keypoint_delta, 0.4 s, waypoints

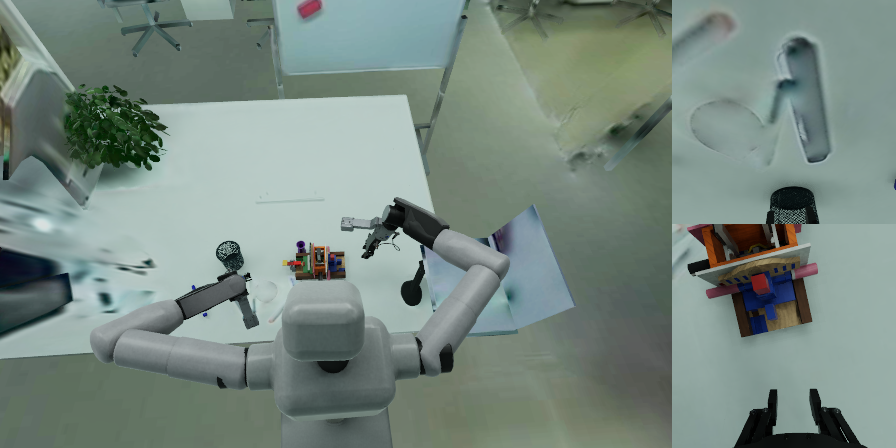R 108 1236 625, -30 95 0, 19 6 98, 31. L -349 1260 524, -19 87 46, -92 1 -40, 31. Camera 1345, 0 86 52, 100 0 0

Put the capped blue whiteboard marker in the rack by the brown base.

R500500500499500495501501504 L356531432482499482485500501
